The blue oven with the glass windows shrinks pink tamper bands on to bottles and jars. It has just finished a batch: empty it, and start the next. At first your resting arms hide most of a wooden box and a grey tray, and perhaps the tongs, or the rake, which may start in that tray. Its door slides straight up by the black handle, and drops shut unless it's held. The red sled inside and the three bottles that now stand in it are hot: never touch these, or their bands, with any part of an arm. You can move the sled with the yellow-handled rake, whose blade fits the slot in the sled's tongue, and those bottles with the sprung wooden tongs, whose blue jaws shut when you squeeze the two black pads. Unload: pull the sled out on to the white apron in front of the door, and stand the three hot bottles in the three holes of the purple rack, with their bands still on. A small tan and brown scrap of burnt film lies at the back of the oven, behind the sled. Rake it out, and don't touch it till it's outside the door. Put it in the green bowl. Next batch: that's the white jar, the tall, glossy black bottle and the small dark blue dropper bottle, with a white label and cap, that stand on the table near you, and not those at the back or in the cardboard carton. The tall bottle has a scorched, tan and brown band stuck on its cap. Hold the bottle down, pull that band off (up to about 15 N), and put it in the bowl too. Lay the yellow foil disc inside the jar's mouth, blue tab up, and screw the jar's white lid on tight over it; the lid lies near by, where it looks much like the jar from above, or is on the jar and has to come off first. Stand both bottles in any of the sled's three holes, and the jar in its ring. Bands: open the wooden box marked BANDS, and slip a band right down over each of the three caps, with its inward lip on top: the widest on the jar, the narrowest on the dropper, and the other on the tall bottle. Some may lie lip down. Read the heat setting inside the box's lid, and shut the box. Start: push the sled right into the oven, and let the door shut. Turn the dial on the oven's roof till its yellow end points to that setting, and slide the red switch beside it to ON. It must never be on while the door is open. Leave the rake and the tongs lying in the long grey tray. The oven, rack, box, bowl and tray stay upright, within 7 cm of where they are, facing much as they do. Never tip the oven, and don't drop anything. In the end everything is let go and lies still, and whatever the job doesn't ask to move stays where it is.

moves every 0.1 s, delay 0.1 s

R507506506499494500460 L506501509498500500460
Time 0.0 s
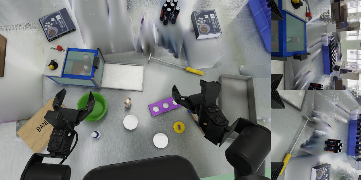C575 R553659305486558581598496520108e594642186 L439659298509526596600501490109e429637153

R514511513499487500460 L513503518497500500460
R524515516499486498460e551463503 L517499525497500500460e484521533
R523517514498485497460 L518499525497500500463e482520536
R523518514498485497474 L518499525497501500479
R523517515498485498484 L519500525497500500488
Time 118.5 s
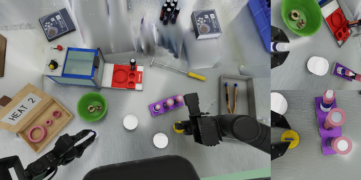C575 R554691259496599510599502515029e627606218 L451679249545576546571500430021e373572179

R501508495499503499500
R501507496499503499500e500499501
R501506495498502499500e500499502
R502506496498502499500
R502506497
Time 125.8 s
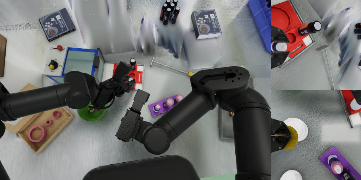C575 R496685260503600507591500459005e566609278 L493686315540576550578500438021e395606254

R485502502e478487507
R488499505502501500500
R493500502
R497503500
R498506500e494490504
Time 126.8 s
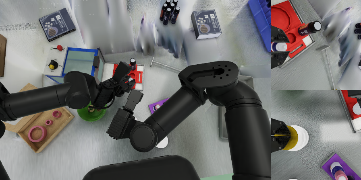C575 R491688261503600507590500457005e558604280 L493686315540576550578500438021e395606254

hold
hold
R501501501 L500504500
R503502503 L500508500
R505502505 L500506500500500500520
R506501506 L500502500500500500520
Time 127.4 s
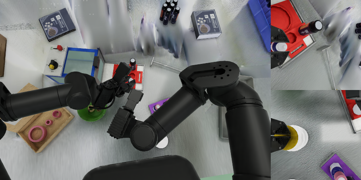C575 R491689262503600507590500457005e559605280 L493688315540576550578500438023e395607254

R504503504 L500500500500500500516
R501505502 L499500500500500500506
R500506500
R500506499
R500506500 L497496497
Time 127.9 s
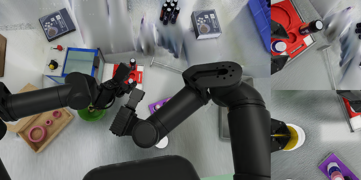C575 R493691263503600507590500457005e560605280 L494687315540576550578500437039e395606253

R500506500 L495491494
R500505499 L492487493
R499504499 L492485495
R499503499 L492487496
R499502499 L494489497
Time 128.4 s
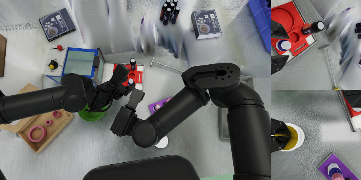C575 R493693263503600507590500457005e560606280 L491683311541577550578500437039e392605251

R499502500 L495491497
L495492498
R500501499 L495493499
R500501499 L495493499
L497494500
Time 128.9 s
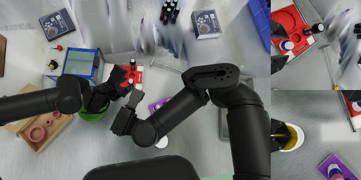C575 R493694263504600507590500457005e560606280 L490680309541577550578500437039e390603250

R499502499 L498497501
R499504499 L498498502
R500503500 L498498502
L498498502
L498498501
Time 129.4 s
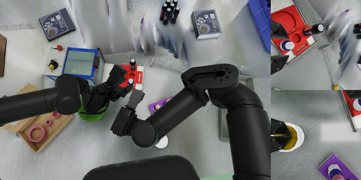C575 R493695263503600507590500457005e560607279 L489679309541576550578500437039e389602249

L498499501
hold
hold
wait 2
R500500500499501500514
R500500500499501500511
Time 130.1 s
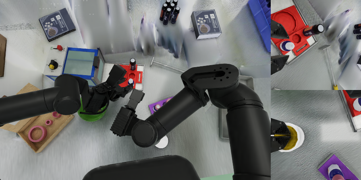C575 R493695263503600506590500457006e560607279 L489679309541576550578500437039e389602249

R500500500500500500509
hold
hold
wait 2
R500488499
R500476499
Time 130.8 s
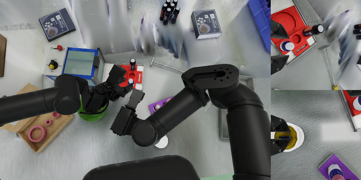C575 R493694262504600506590499457015e562606280 L489679309541576550578500437039e389602249

R511479497501492501515 L499497487498499502500
R524489494502485500515 L497495473495497503500
R535496491502483499511 L499493465494497503500
R535497491502482499500 L498493465494497503500
R536497493503482499500e524468501 L501494465493498503500
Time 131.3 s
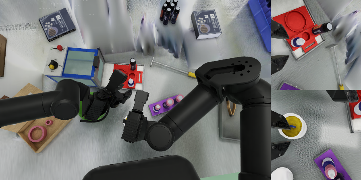C575 R501688259501600509597501476029e569598281 L487678299535581547581499441039e388602248

R536497494505483499500e520467500 L502495466493498503500
R536498497508485498500 L506497468494497503540
R536500496509487498500 L511498467494497502540
R536502498510489499500 L515502464493498502540
R537503499512490499500e500493500 L516504464493498503532e518506515
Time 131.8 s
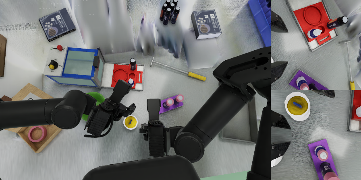C575 R517687258497598522600503504029e577587281 L489676284527588540585498447072e391603250

R537505501515492499500 L518505464493498503520e522506518
R539508499515494499500 L518504466493498503511
R540511498515494499500e517537490 L519505468493498503500
R539511500517495500500e560541470 L521507468493498503500
R541510501517497500500 L523509468493498503500e534506521
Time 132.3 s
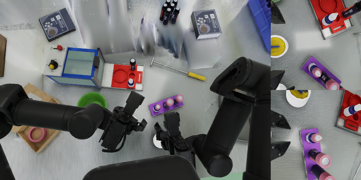C575 R531687261487587548598504520029e579592278 L497677269520593531588498452098e401607258

R541510500516498500500 L523510470492497503500e537501523
R539507499515498501500e559513450 L522510475493497505500
R539507497515498502500 L523510477494497504500
R539506496514499502500 L526512476493498503500e542502515
R539506494513498502500e540499446 L527513476493497504500e544496516
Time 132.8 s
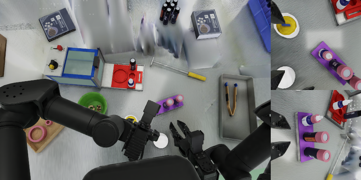C575 R549689262478565572596502527029e611602254 L510683254512598518591496459098e421612267

R538504493512498502500e539495440 L526512482495498504500
R544504493512500501500 L526513480494498504500
R540503494513499502500 L526515480493497504500e541501505
R536504493512498502500e512505462 L526514481493497503500e540497505
R524504494507499501500e510502468 L515509491497498502500
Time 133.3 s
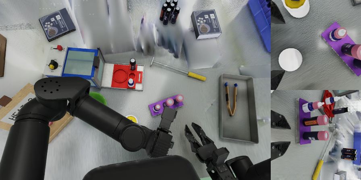C575 R565689259470545584594502533029e623603235 L523689245505600508593498463098e439613271

R514503496 L511510493498498502500
R503500499 L510513491497498502500
L510514490496499502500e515504497
Re504496489 L507512493497499502500e509509495
Re504496488 L504506496
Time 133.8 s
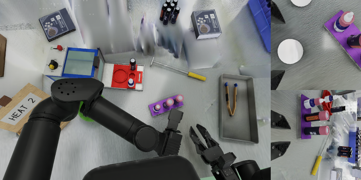C575 R568689258469544585594501534029e626603228 L528694243502600504594500466098e447615270

R504501500 L504505495498499500500
L505505496
L505506496498500501500
L505506494
Re502497494 L506506494498499500500
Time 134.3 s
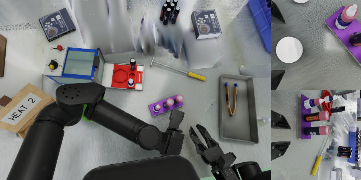C575 R569689258470544585594501533029e627603226 L529696242500600503594501467098e448619267

Re502497493 L505506494497499500500
L504503497
L502501498
L502500498
L501500498
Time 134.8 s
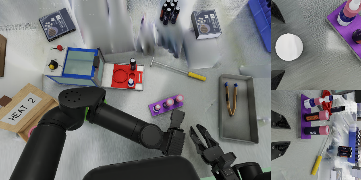C575 R569690258470544585595500533029e627602224 L530698241500600500595500468098e449623265

L501500498
L501500498
L501500498
L501500498
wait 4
L500511500
L499522500
L497525499
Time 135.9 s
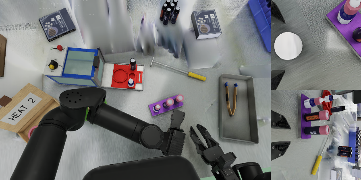C575 R569690258471544585595500533029e627602224 L531702241501600500595499468098e449625264

L498521499
L499516499
L499513499
L499508499500500500460
L499503499500500500460
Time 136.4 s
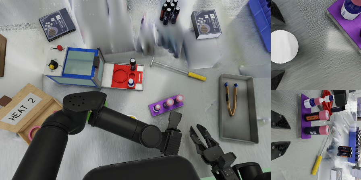C575 R569690258471544585595500533029e627602224 L531709241500600500595500468093e449628262

L499501499500500500460
L500501500500500500460
L500501500500500500460
L499501500500500500460
L500500500500500500460
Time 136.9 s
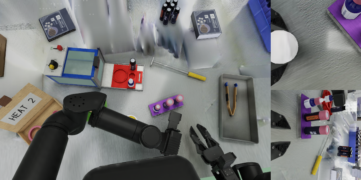C575 R569690258471544585595500533029e627602224 L531709241500600500595500468073e449628262

L499495500
L499490500
L496477502
L491468506
L495477506e495483512
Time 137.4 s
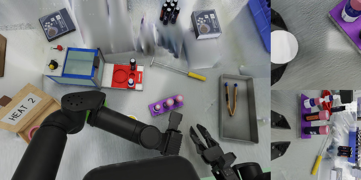C575 R569690258471544585595500533029e627602224 L529701241500600500595500467073e448626263

L498492504e500488508
L499500502
hold
hold
hold
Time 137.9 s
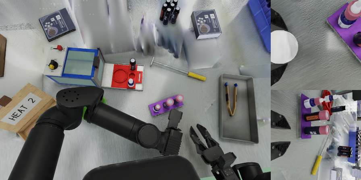C575 R569690258471544585595500533029e627602224 L529699242500600500595500468073e445622265

hold
R491501498500498500540 L489490505500495500490
R482501497501496500540 L479479509500491500490
R478501497501495501540 L477476511500490500490e478479512
R476502497501495501540 L477476511500489500490e480473514
R474502496501494501532 L474477515501489500490
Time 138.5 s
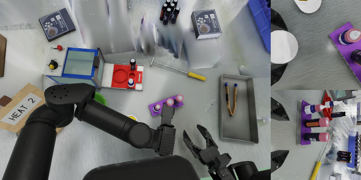C575 R563690257467543584593500537073e626604226 L522692244500600499598499479073e439619267

R478501497501495501521e498507499 L478483511501491500490
R477501497501495501509e498507497 L478487512500490500490e480479506
R474502495501494501500 L475489514500487500490e477475507
R469502495502493502500 L470493521501485501490
R468502495502493502500 L472498517500485500490
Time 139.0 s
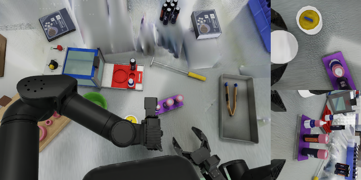C575 R551691255458541581589500546100e624609227 L510685250500600500600500500074e428609270

R468503495501493502500 L473500516500485500490e475483499
R468503495501492501500e494512502 L474500516500485500490e477479500
R467502495502492501500e494512501 L471499519501485501490
R469502496502494501500 L471500518500485500490
R465502495502493502500 L483500509500491500490e486487498
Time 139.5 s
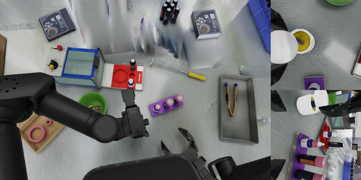C575 R536693252447538576582500557100e620615230 L496685258500600500596500526074e416603269

R462503495501492502500 L494499503500497500490e500486504
R465503496501492502500 L499498501
R466504501502493502500
R466505504502493501500e488514506
R468505505502494501500e489512505
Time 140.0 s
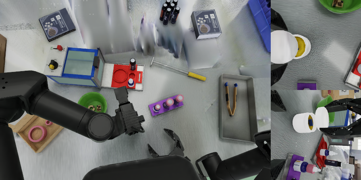C575 R516695251436535568573500569100e613623235 L493685260500600500595500531073e413599268

R482503503501497501500 Le503495503
R484503503501497501500 Le503494503
R485504504
R483503505501497501500
R486502504
